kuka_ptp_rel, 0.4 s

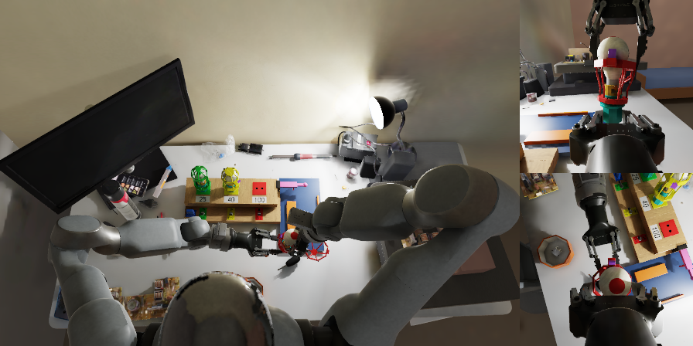R joints -105 -64 39 132 93 -13 -4, 307 -171 174, 11 22 -97, 95 -31 4, 70. L joints 10 -55 81 -87 -52 -25 21, 314 -155 93, -9 -97 -22, -100 10 -1, 34. Camera -20 -39 1305, 44 -3 -90, -2 -100 2

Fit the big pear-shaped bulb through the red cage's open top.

R: PTP_REL {A1 -2.14, A2 -4.55, A3 4.03, A4 -3.48, A5 2.61, A6 -3.80, A7 -3.43}
R: GRIP(29.6)
L: PTP_REL {A1 0.01, A2 -0.02, A3 -0.06, A4 0.06, A5 -0.01, A6 0.04, A7 0.07}
L: GRIP(0.0)
